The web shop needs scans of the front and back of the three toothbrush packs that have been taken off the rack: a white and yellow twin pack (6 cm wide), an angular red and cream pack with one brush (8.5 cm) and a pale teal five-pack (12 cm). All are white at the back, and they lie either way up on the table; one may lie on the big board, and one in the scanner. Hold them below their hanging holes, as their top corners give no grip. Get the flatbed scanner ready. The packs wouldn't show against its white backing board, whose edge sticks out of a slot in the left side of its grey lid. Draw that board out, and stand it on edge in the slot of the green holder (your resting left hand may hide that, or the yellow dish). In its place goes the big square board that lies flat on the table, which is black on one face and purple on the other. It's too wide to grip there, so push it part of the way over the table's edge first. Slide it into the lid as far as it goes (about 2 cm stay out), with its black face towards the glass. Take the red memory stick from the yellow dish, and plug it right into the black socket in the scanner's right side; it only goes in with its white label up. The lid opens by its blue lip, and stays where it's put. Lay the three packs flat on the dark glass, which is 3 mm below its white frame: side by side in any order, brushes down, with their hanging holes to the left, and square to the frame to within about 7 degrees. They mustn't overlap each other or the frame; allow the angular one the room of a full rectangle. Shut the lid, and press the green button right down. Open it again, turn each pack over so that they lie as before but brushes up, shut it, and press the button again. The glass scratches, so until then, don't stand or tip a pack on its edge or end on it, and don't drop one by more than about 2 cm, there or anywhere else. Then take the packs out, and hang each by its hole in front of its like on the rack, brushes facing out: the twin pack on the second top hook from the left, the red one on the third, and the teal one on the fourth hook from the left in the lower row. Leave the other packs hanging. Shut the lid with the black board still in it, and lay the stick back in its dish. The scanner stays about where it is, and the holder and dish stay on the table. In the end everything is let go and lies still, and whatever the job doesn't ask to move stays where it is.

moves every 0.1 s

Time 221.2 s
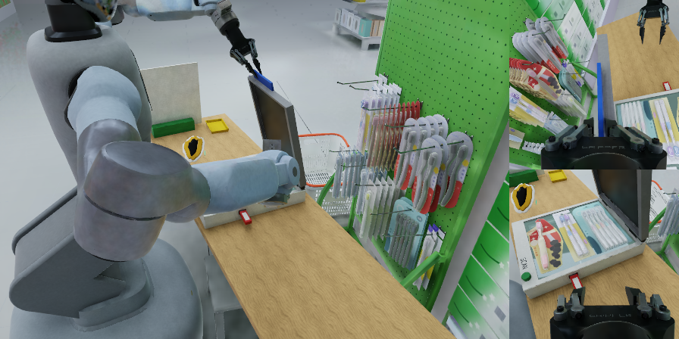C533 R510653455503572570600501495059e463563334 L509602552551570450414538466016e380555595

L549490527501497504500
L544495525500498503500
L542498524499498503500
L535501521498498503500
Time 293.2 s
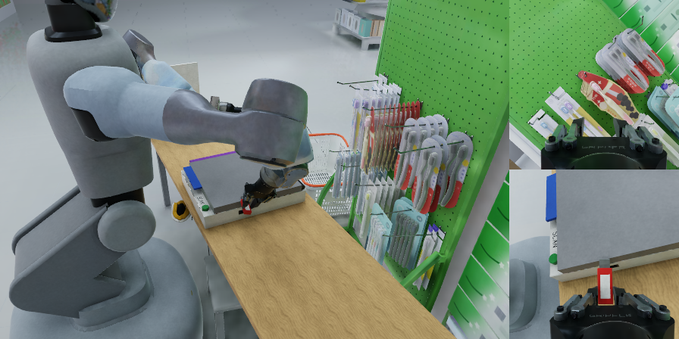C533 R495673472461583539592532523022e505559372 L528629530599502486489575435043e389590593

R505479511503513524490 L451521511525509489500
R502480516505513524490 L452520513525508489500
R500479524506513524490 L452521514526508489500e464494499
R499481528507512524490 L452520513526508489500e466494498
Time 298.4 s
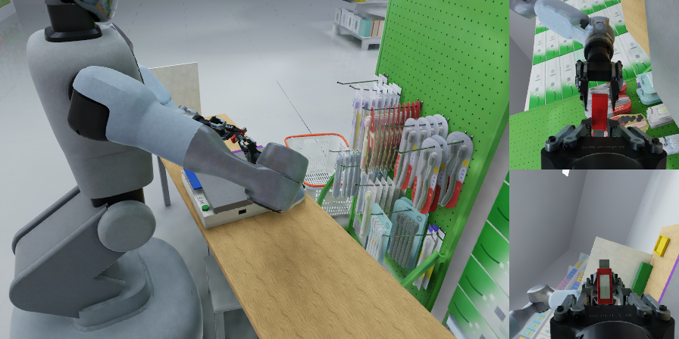C533 R486645528453492588525594522037e509595392 L493642530583490446526594523022e371585593

R511502480
R515503472
R520504468
R520503469
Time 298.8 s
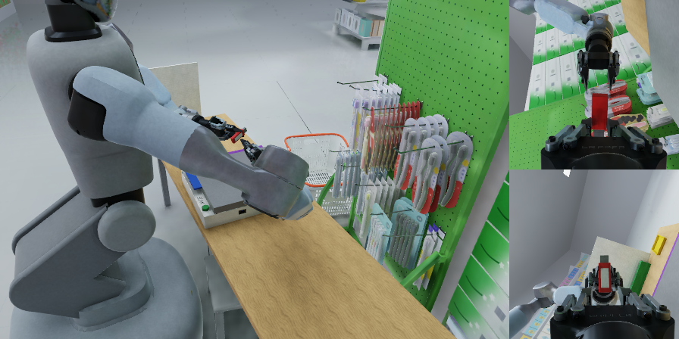C533 R492646516453492588524595522037e507593385 L493642530583490446526594523022e370584593

R515503478e494501484 L499502507500498502490
R510502486e495503489 L497504514501496505490
R505500494 L492510531501492512490
R502500498 L489513543501489517490
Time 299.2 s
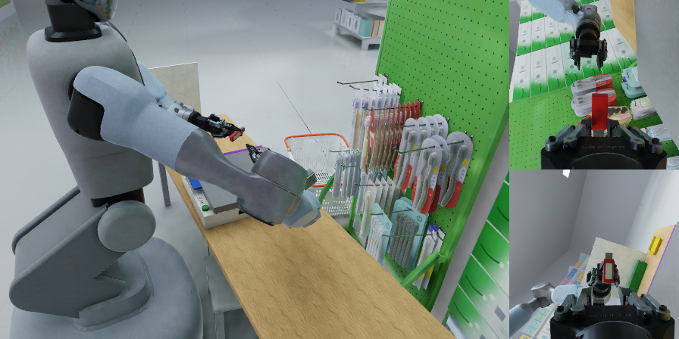C533 R496646511453492588525594521037e506593382 L491645539588502453512596526022e364579593

L486515553501486520490
L485515556501485522490
L484514558502484523490
L485512558502484522490
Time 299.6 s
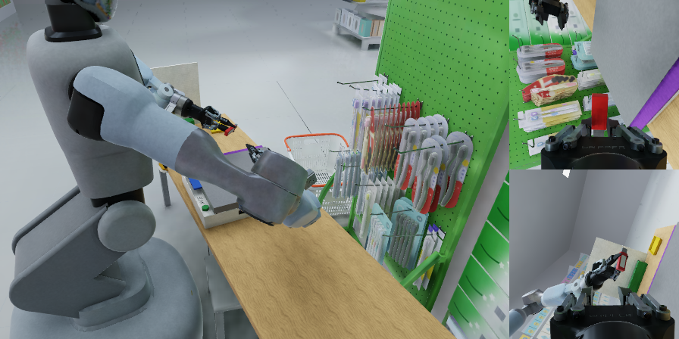C533 R496646511453492588525594522037e506593382 L485654561591530471478594527022e349570589

L485512557502485521490
L486513558502485521490
L486513559502484522490
L486513560502484522490
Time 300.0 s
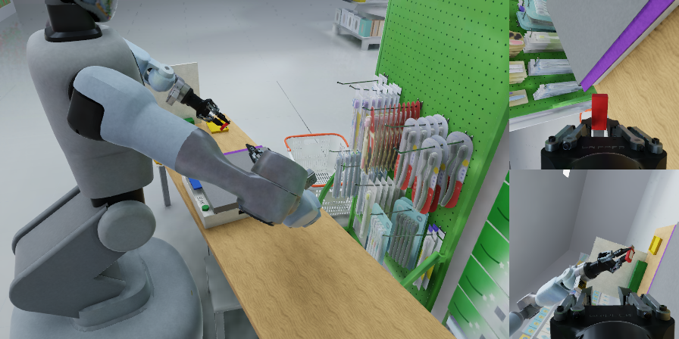C533 R496646511453492588525594521037e506593382 L476663588577564495438576518022e342566586

L487512562502485522490
L488513562502485522490
L488513562503484521490
L487514562503484522490
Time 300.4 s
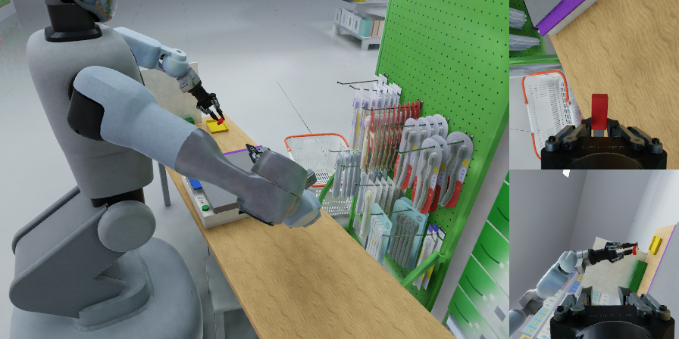C533 R496646511453492588525594521037e506593382 L470670610554583510416554505022e347568588

L486515562502484522490
L488514564502483522490e543527513
L485515564502483523490e549532511
L483519563501482523490
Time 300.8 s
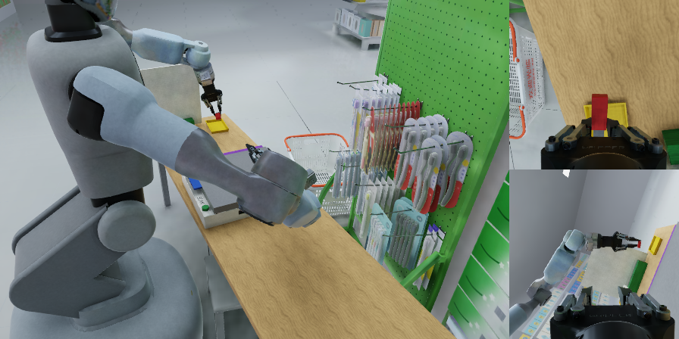C533 R496646511453492588525594521037e506593382 L463676635520596522404523487022e365577593

L485521555501484520490
L487519549502486517490
L492523528501492510490
L497526511500496504490
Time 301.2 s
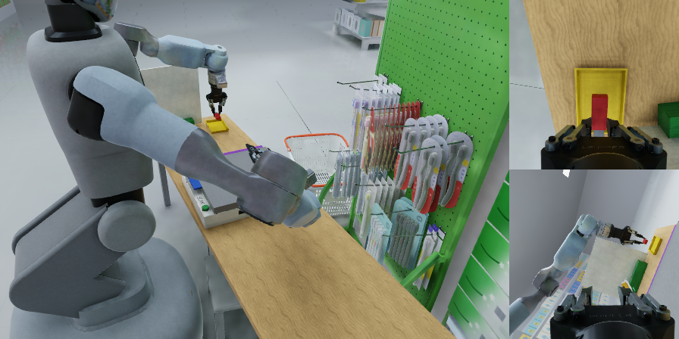C533 R496646511453492588525594521037e506593382 L458686654493597525405501470022e387585594

L497518502
L498508499
L499502500
hold
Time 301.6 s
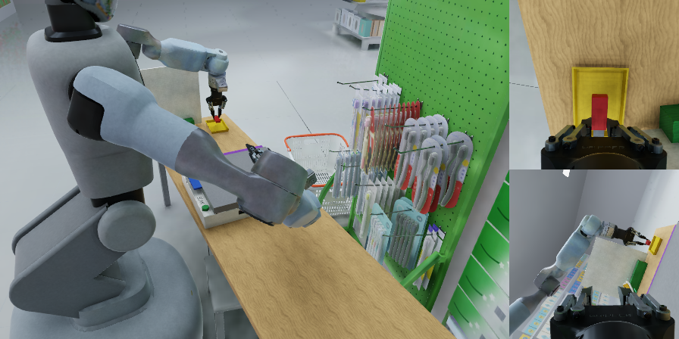C533 R496646511453492588525594521037e506593382 L458688654492597525405500469022e388586594

L500502498
L500502498
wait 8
L501505499
L501511498
L500511499
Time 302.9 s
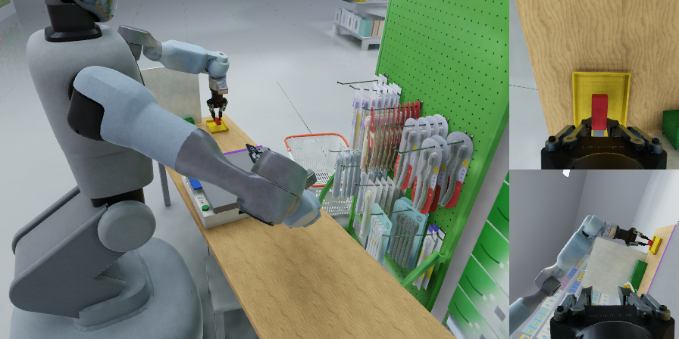C533 R496646511453492588525594521037e506593382 L458691653492597524405500469022e389587593

L498508500
L498508501
L498511501
L498508501
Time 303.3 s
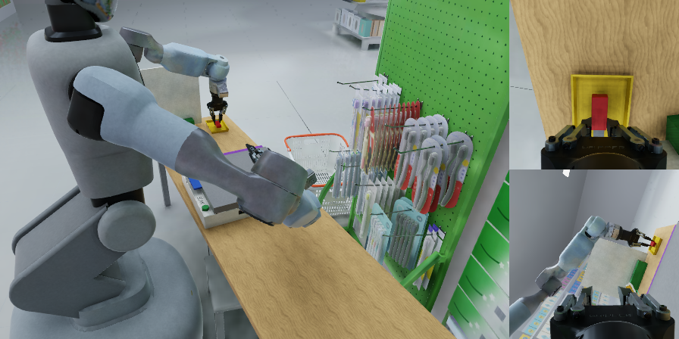C533 R496646511453492588525594521037e506593382 L458694653492597525405500469022e390588593

L497505500
L498502501
hold
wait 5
L500500500500501500518
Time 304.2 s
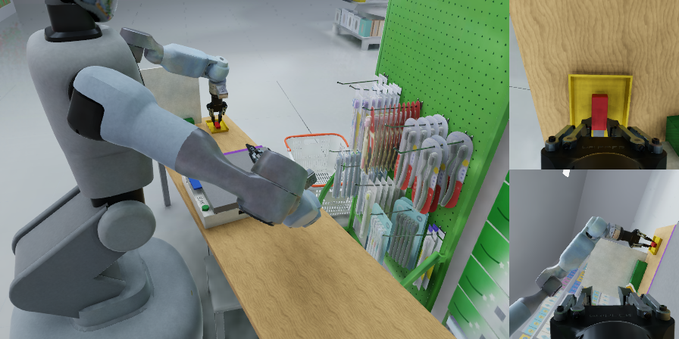C533 R496646511453492588525594521037e506593382 L458696653492597525405500469022e391589593

L500500500500501500518
L500500500500500500515
hold
hold
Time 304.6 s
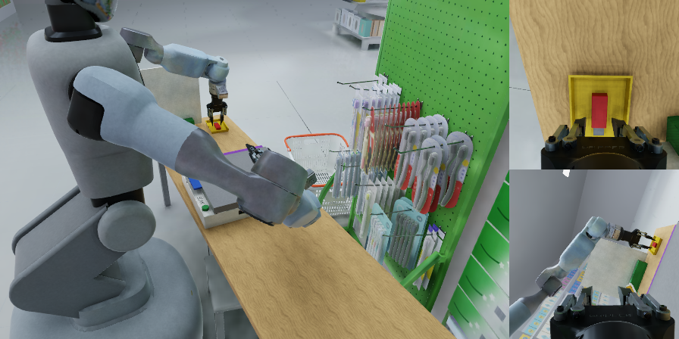C533 R496646511453492588525594521037e506593382 L458696653492597524405500469038e390589593

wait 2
L500487500
L500475499
L502466499
L503466498
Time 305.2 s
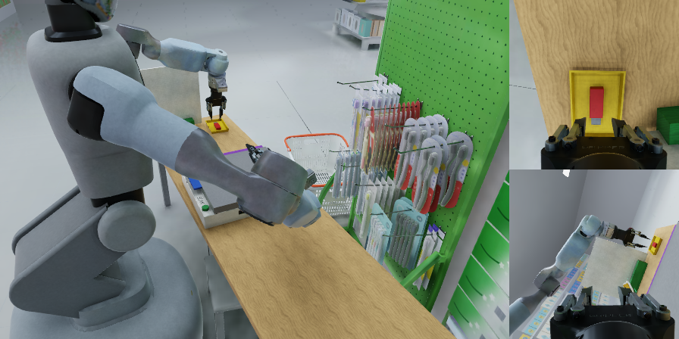C533 R496646511453492588525594521037e506593382 L457687653491597524405499469038e387585594

L504467491
L504468485
L505470480
L505473479
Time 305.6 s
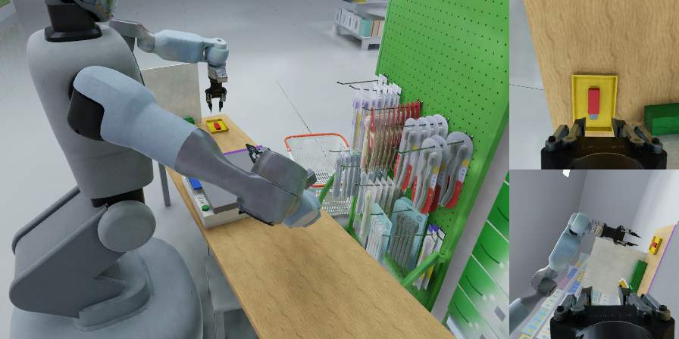C533 R496646511453492588525594521037e506593382 L458675646491597524405499469038e383581595

L503481484
L502487490
L501493496e498491501
L501496499e500493501
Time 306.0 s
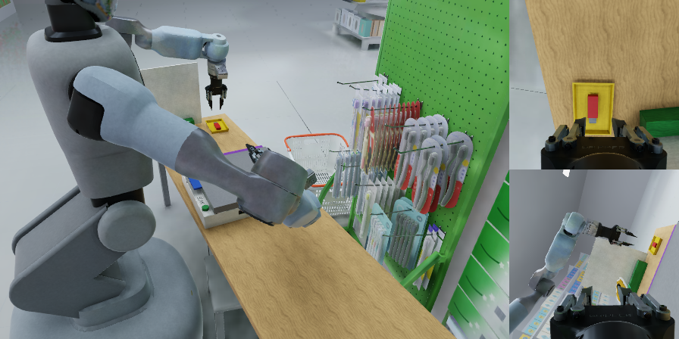C533 R496646511453492588525594521037e506593382 L459671642492597524405500469038e381579595

L499498502
L499499501
L499499501
L499499501
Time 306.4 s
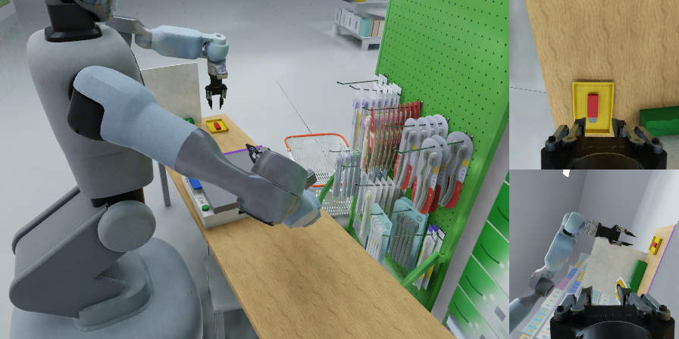C533 R496646511453492588525594521037e506593382 L459671642492597524405500469038e381578595

hold
hold
hold
hold
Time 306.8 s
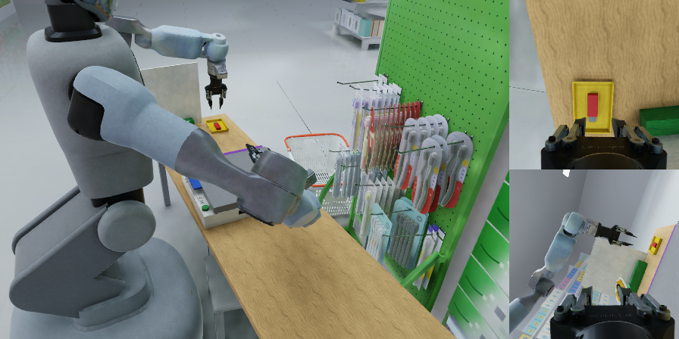C533 R496646511453492588525594521037e506593382 L459671643492597524405500469038e381578595

hold
hold
hold
hold
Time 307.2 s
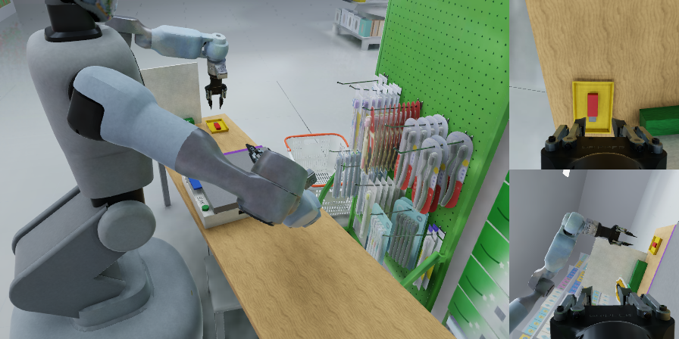C533 R496646511453492588525594521037e506593382 L459671643492597524405500469038e381578595

done
